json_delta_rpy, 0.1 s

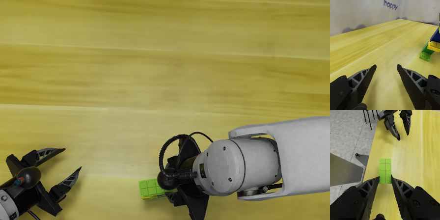R 185 2 112, -6 45 -89, 99 15 0, 31. L 242 203 51, 58 -58 -57, -71 -70 0, 57. Camera 115 3 1078, 22 0 -98, 0 -100 0

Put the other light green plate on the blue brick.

{"right": {"position": {"x": 0.3, "y": -0.3, "z": 0.3}, "grip": 0.27}, "left": {"grip": 0.70}}
